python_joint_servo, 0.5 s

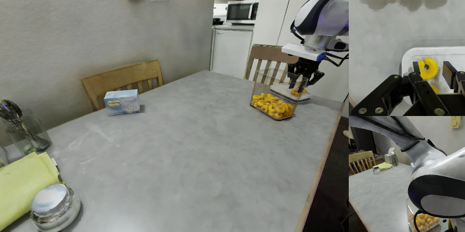R joints -24 36 -20 -107 24 142 54, 479 -431 63, 7 1 -100, 91 -42 6, 38. Camera 371 419 365, 60 -59 -53, -71 -70 -3
arm.servo_j([-0.417, 0.633, -0.343, -1.870, 0.416, 2.479, 0.942])
arm.gripper.move(0.038)

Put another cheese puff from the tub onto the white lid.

arm.servo_j([-0.350, 0.436, -0.363, -1.911, 0.245, 2.340, 0.796])
